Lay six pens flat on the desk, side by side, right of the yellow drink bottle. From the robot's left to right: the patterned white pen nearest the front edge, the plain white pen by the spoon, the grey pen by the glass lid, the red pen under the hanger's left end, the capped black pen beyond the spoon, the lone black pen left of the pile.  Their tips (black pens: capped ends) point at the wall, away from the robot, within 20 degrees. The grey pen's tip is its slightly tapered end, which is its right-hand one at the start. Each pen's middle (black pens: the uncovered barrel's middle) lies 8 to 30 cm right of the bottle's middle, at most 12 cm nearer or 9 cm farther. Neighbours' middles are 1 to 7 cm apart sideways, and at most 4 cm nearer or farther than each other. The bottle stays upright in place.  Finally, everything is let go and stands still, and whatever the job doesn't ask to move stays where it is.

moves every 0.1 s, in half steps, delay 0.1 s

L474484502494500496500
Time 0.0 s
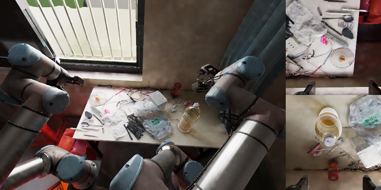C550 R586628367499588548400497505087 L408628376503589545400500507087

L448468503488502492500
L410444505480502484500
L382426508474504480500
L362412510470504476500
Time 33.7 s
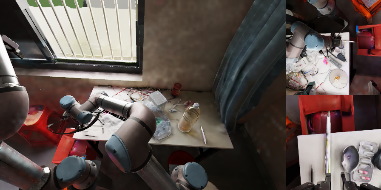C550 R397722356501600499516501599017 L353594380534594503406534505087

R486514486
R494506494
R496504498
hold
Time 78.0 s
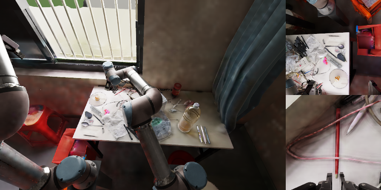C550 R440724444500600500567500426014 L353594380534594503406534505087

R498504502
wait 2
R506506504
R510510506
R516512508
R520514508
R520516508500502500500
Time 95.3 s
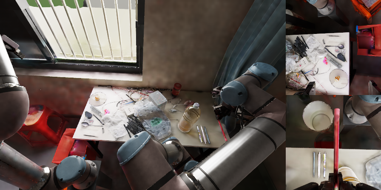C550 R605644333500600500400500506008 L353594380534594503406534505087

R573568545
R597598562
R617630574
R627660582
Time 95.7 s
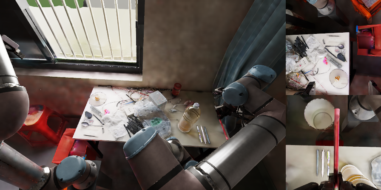C550 R612651338500600500400500506008 L353594380534594503406534505087

R631688586
R625712582
R593668563
R581680555
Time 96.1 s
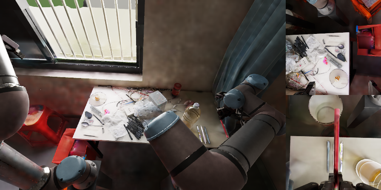C550 R628672348500600500400500506008 L353594380534594503406534505087

R569688549
R561706543
R551716537
R534712529
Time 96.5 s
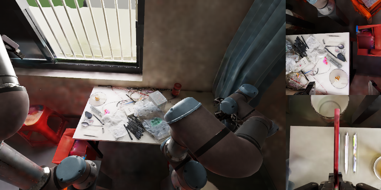C550 R637694354500600500400500506008 L353594380534594503406534505087

R520696520
R510672512
R502640506
R498602502
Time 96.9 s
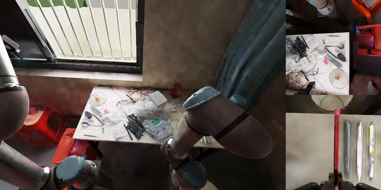C550 R641718357500600500400500506008 L353594380534594503406534505087

R496566502
R496538500
R498520500
R498510500
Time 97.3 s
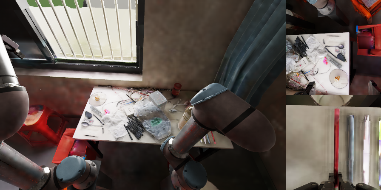C550 R641727357500600500400500506008 L353594380534594503406534505087

R500506502
R500504502
hold
hold
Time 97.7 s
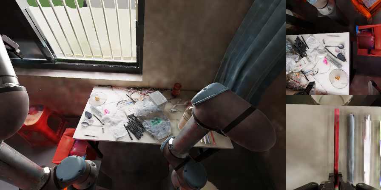C550 R640728357500600500400500506008 L353594380534594503406534505087

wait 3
R500510500
R500522500
R500522500
R498522498
R498516498500500500514
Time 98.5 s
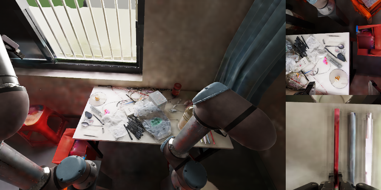C550 R641730357500600500400500506008 L353594380534594503406534505087

R498510498500500500507
R498506498500500500507
R498502498500500500507
R500502500
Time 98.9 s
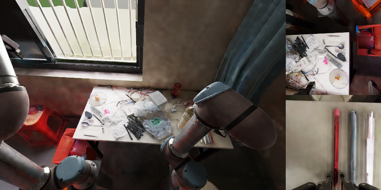C550 R641731357500600500400500506015 L353594380534594503406534505087

R500500500
hold
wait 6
R500478500
R500456500
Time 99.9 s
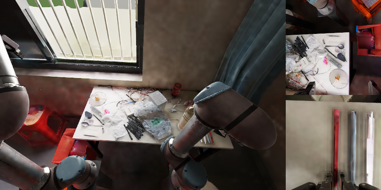C550 R640732357500600500400500506015 L353594380534594503406534505087

R500420500
R500390500
R500358500
R500334500
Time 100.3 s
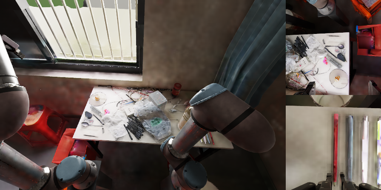C550 R640724357500600500400500506015 L353594380534594503406534505087

R494318498
R494356498
R488350498
R478346498
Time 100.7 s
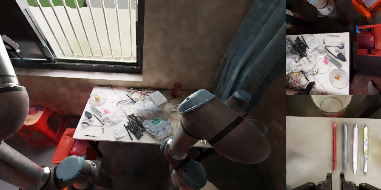C550 R640704357500600500400500506015 L353594380534594503406534505087

R468332497
R450322497
R456362497
R446360495
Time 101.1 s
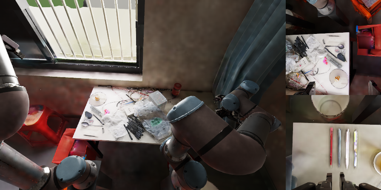C550 R637685357500600500400500506015 L353594380534594503406534505087

R430364493
R412354491
R392352492
R410386493
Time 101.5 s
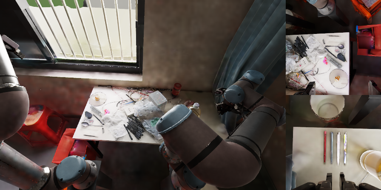C550 R629669356500600499400500506015 L353594380534594503406534505087

R400390492
R388396490
R370392490
R354388488
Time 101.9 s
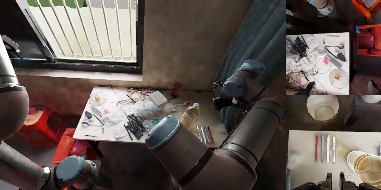C550 R617655355500600499400500506015 L353594380534594503406534505087

R384414490
R380412490
R374412488
R360402488
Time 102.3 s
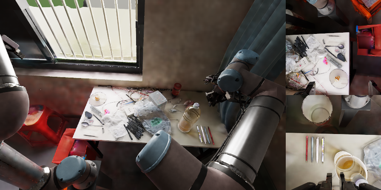C550 R601643354500600499400500506015 L353594380534594503406534505087

R348396488
R380418490
R378416488
R384420490
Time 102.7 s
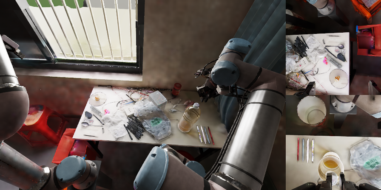C550 R585631353500600499400500506015 L353594380534594503406534505087

R382418490
R392426490
R404436492
R432456495
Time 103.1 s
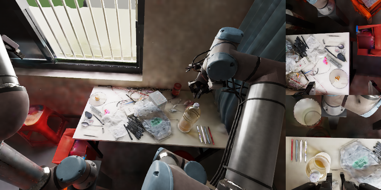C550 R571622352500600500400500506015 L353594380534594503406534505087

R456472497
R476484498
R488492500
R496496500
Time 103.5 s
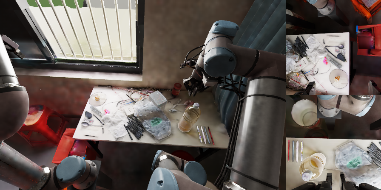C550 R565618351500600500400500506015 L353594380534594503406534505087

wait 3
R496502510
R489510538500494500500
R471522580500484500500
R444540633502474500500
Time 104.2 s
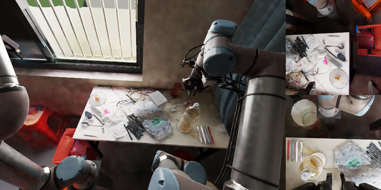C550 R564618353500600499400500505015 L353594380534594503406534505087

R405564682502462500500
R352596720502452500500
R369584680500462500500
R315612693500456500500
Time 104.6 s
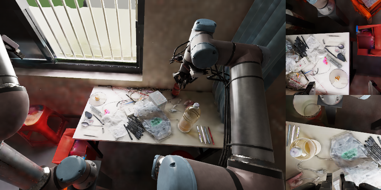C550 R555624372500600500400500491015 L353594380534594503406534505087

R352588638500468500500
R288626653500458500500
R330600611500468500500
R256646620500458500500
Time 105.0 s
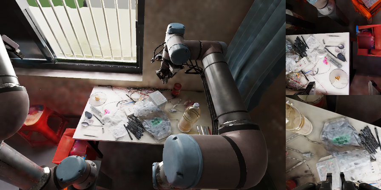C550 R535636392500600500403500475015 L353594380534594503406534505087

R305618585500468500500
R227666582500458500500
R283632556500468500500
R209682537500458500500
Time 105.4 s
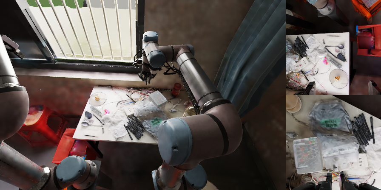C550 R509652404500600499408500461015 L353594380534594503406534505087

R272644520502468500500
R328610509502476500500
R274652484502468500500
R324620483500476500500
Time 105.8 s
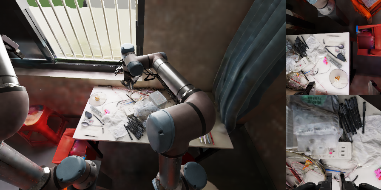C550 R481670408500600500415500448015 L353594380534594503406534505087

R249678450500466500500
R301642453500472500500
R255684418500466500500
R313642431500474500500
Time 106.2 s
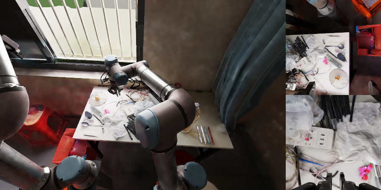C550 R455687404500600500422500438015 L353594380534594503406534505087

R286670399500470500500
R341630419500478500500
R330646399500476500500
R342642393500476500500
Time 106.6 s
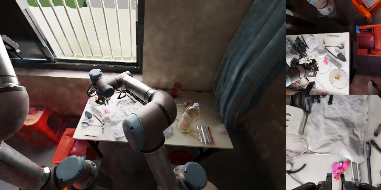C550 R432706394500600500429500429015 L353594380534594503406534505087

R368622404500480500500
R405588428500484500500
R443556455500490500500
R470530474
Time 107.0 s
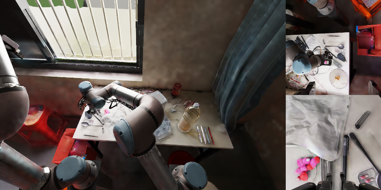C550 R416720383501600500436500423015 L353594380534594503406534505087

R484516488
R492508494
R496504498
hold
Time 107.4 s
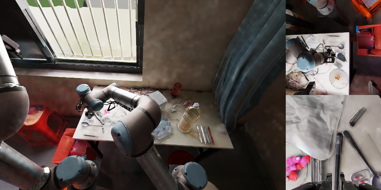C550 R413723381501600500437500422015 L353594380534594503406534505087

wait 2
R498514496500504502500
R496524494500508502500
R496528492500508500500
R500538492500508500500
R500542494
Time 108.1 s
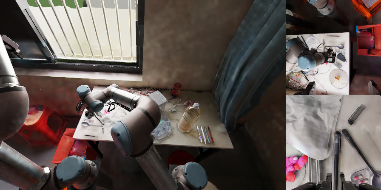C550 R412724381500600500435500424015 L353594380534594503406534505087

R502546496
R502540496
R502534496
R502526498
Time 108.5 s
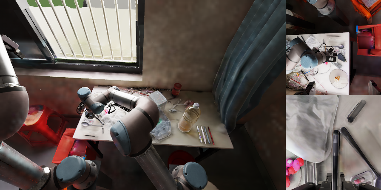C550 R412729380500600500434500425015 L353594380534594503406534505087

R502518498
R502512498
R502508498500500498485
R502506498500500498485
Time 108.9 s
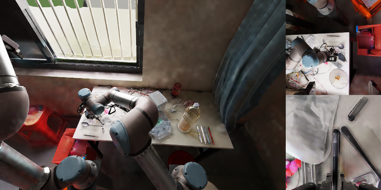C550 R412731380500600500434500425015 L353594380534594503406534505087

R502504498500500500485
hold
R502502500500500500493
R502500500500500500493
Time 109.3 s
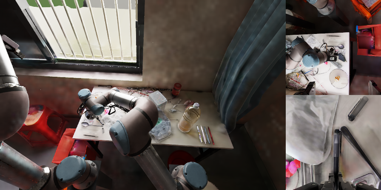C550 R412732380500600500434500425008 L353594380534594503406534505087

R504500498500500500493
hold
hold
hold
hold
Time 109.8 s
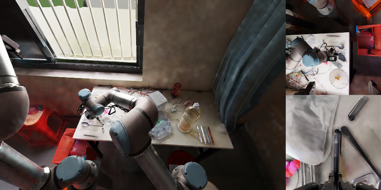C550 R412732380500600500434500425008 L353594380534594503406534505087

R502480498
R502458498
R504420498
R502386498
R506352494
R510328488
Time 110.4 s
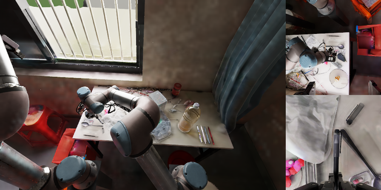C550 R412725380500600500434500425005 L353594380534594503406534505087

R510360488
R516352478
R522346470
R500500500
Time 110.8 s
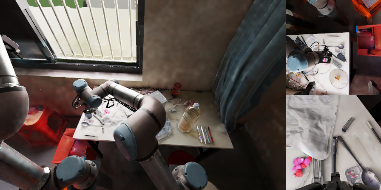C550 R414708378500600500434500425000 L353594380534594503406534505087

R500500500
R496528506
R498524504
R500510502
